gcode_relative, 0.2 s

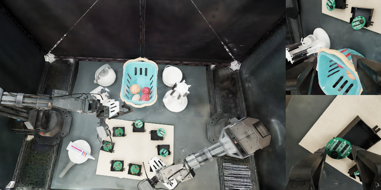R -202 -125 31, 0 -3 -100, 75 67 -2, 41. L 42 55 198, 7 -70 -71, -8 71 -70, 57. Camera -149 -20 959, 34 1 -94, 4 -100 1

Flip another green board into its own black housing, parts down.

T1 G91 G1 X4.1 Y3.2 Z23.7 A0.9 B0.5 C-1.1 S29.9
T2 G91 G1 X0.0 Y0.0 Z0.0 A0.0 B0.0 C0.0 S57.5
